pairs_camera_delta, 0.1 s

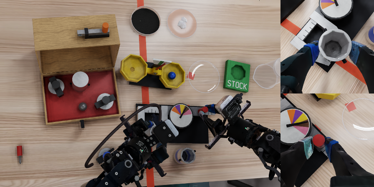R 171 46 887, -63 -38 68, 70 -66 28, 16. L 41 100 837, 42 -25 87, 59 81 -5, 43. Camera 873, 20 -20 -96

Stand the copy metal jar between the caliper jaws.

R: rotation rx=+0.0 ry=+0.0 rz=+0.1 grip=-16 | L: position x=+1 y=-8 z=+1 rotation rx=-0.2 ry=+0.4 rz=-0.8 grip=-43
